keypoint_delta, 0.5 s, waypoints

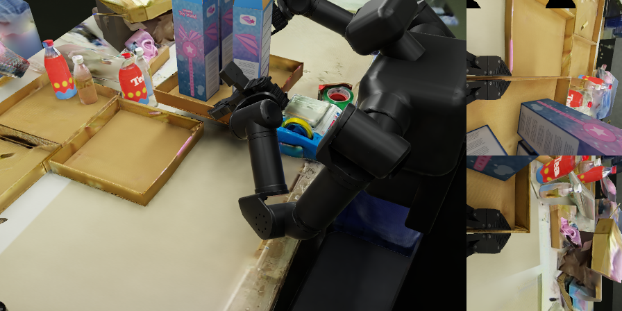R -24 842 1532, -63 69 36, 46 -5 89, 5. L -61 838 1134, -62 65 44, 46 -15 88, 5. Camera 1015, 0 67 75, 100 0 0

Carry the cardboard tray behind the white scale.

R521530612501500500495500492 L509530609500501498504499506
